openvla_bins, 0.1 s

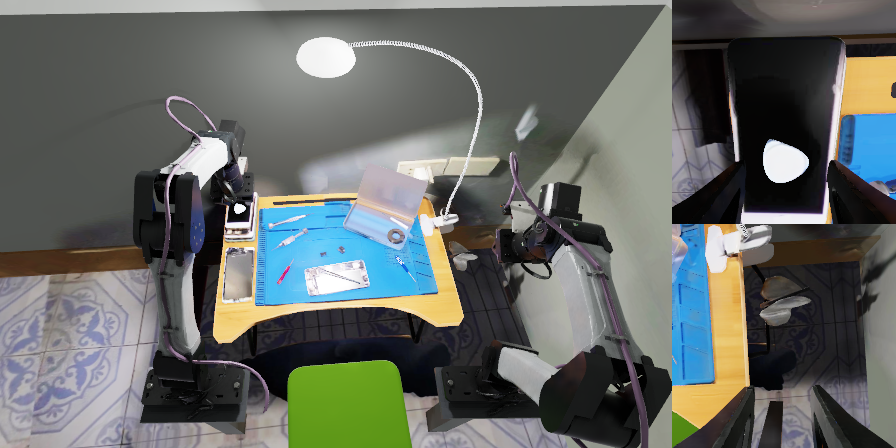R 365 52 848, -5 11 99, 100 0 5, 31. L -257 -59 1031, -4 43 90, 100 -4 6, 46. Camera 891, 3 -56 -83

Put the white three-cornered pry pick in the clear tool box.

128 128 128 127 128 128 88 128 128 128 128 129 126 129
